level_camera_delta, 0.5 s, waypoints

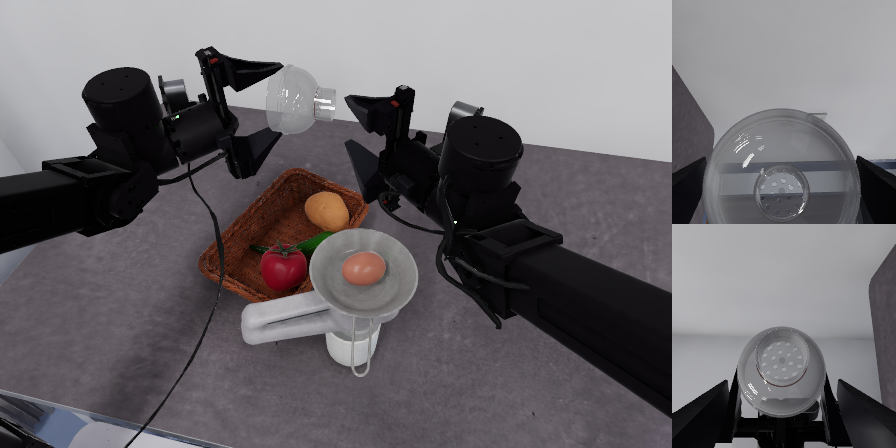R 20 303 424, -61 -1 79, 1 100 2, 64. L -76 302 477, 80 -2 60, -1 -100 -2, 84. Camera 631, 0 75 66, 100 0 0

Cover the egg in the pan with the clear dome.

R470498541500501501501 L500499500501500500459
